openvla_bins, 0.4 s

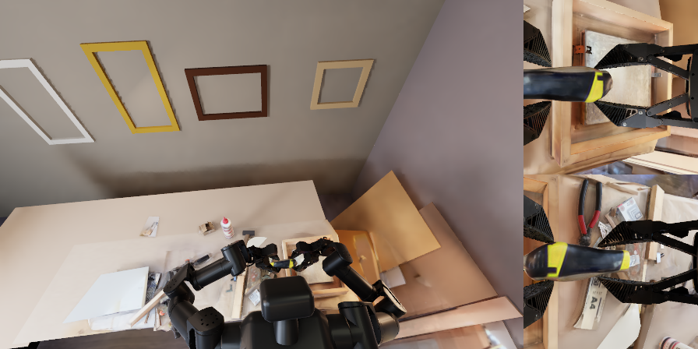R 169 485 1155, -55 58 59, -8 -75 66, 45. L 93 490 1153, 66 46 60, 7 75 -66, 42. Camera 1336, -2 -66 -75

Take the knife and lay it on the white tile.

127 129 128 128 128 128 0 129 126 128 127 128 129 157
